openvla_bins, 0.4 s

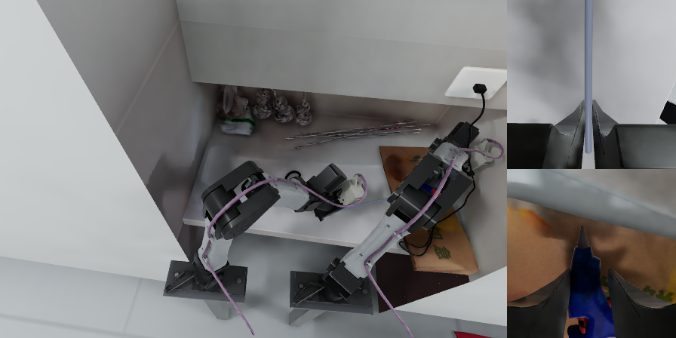R 596 40 961, 60 32 74, 20 82 -53, 36. L 243 136 947, 65 27 71, 23 82 -52, 6. Camera 896, 2 -54 -84

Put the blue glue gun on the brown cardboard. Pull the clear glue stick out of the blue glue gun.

128 127 128 129 128 128 0 129 127 127 128 128 127 0
